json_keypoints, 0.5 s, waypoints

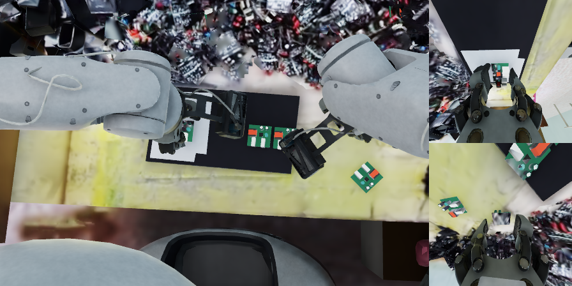R 326 -267 22, 0 1 -100, 81 58 0, 57. L 306 9 30, 0 0 -100, -100 7 0, 37. Camera 157 -201 942, 13 16 -98, 3 -99 -16
{"right": {"points": [326.2, -267.8, 142.4, 295.0, -289.6, 22.3, 357.5, -244.7, 22.6]}, "left": {"points": [306.4, 9.1, 149.9, 277.6, 10.9, 30.0, 334.3, 6.7, 29.8]}}

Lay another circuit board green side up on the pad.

{"right": {"points": [327.8, -268.0, 139.7, 310.6, -280.3, 19.6, 346.1, -254.4, 19.9]}, "left": {"points": [306.2, 8.8, 144.9, 269.3, 11.3, 25.0, 342.2, 5.7, 24.8]}}
